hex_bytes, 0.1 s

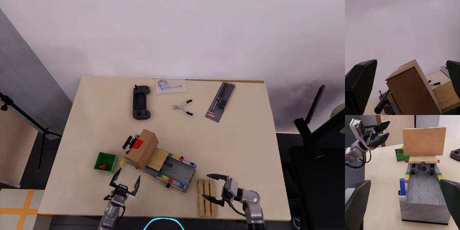R 133 898 175, -96 7 28, 29 9 95, 78. L -178 890 218, 43 -47 77, 89 35 -29, 78. Camera 1099, 0 88 48, 100 1 0

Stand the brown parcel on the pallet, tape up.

8008008008008008000DC7967EF7FC8397F972F0D1
